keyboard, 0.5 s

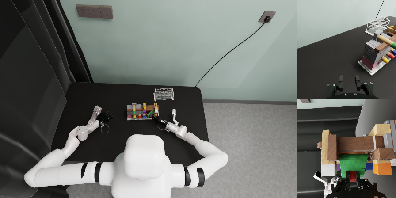R 53 1207 602, -86 0 50, 1 100 0, 14. L -265 1168 601, 48 42 77, 85 0 -53, 28. Camera 1309, 2 85 53, 100 -3 0

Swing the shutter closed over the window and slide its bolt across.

R> a15 w13 e3 x2
